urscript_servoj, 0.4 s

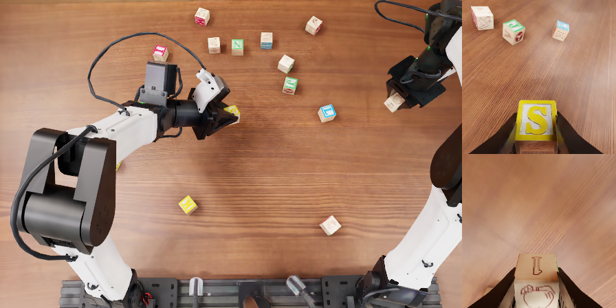R joints -13 126 107 -72 0 43, 411 -346 79, -2 1 -100, -84 -55 1, 30. L joints -12 113 60 -3 52 29, 386 36 71, 19 -85 -50, -88 -37 29, 29. Camera 64 30 787, 30 1 -95, -1 -100 -1
servoj([-0.2320, 2.1946, 1.8623, -1.2578, 0.0043, 0.7516]) # right
rq_move(174) # right
servoj([-0.2021, 1.9685, 1.0458, -0.0483, 0.9038, 0.5021]) # left
rq_move(177) # left

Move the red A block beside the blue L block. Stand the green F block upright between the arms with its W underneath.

servoj([-0.0875, 1.9720, 1.4357, -1.0150, -0.0068, 1.1952]) # right
rq_move(255) # right
servoj([-0.3047, 1.9826, 1.3236, -0.6477, 0.6015, 0.1086]) # left
rq_move(255) # left
